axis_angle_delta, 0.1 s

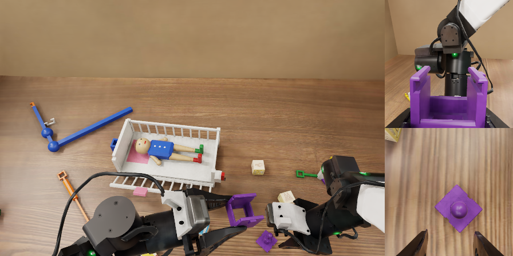R 198 -173 56, -5 50 -86, 100 2 -5, 35. L 173 -48 251, 25 -97 2, -97 -25 -4, 42. Camera 7 -5 703, 60 6 -80, 5 -100 -4

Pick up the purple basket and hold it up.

right position: 0.8 -0.3 1.0; rotation: 0.02 -0.99 0.17 2.3; gripper: 3.6
left position: 0.0 0.0 0.0; rotation: 0.68 0.73 0.05 0.1; gripper: 3.0
